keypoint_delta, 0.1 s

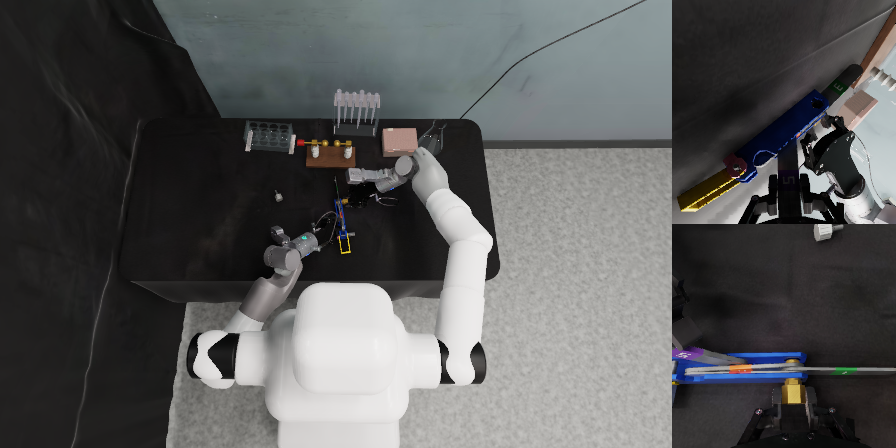R 57 1222 506, -70 70 -11, -15 1 99, 21. L 20 1179 407, 59 57 57, -12 -64 76, 22. Camera 1245, 1 94 33, 100 -1 0

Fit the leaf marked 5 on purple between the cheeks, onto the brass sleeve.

R500500500497500521503500478 L499502507502514483497486517
